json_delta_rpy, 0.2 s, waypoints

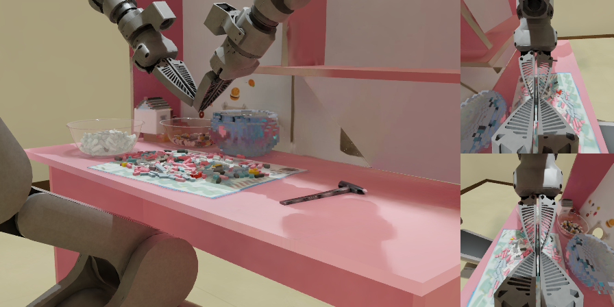R 475 -63 136, -3 71 -70, 99 14 10, 5. L 470 -39 147, 16 -70 -70, -99 -13 -10, 6. Camera -276 -986 258, 66 73 -19, 74 -67 0

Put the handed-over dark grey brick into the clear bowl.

{"right": {"position": {"x": 0.3, "y": -0.1, "z": 0.1}, "rotation": {"roll": -0.2, "pitch": -0.3, "yaw": -0.4}, "grip": 0.17}, "left": {"position": {"x": 0.8, "y": 1.7, "z": -0.3}, "rotation": {"roll": 0.2, "pitch": 0.4, "yaw": 0.0}, "grip": 0.01}}
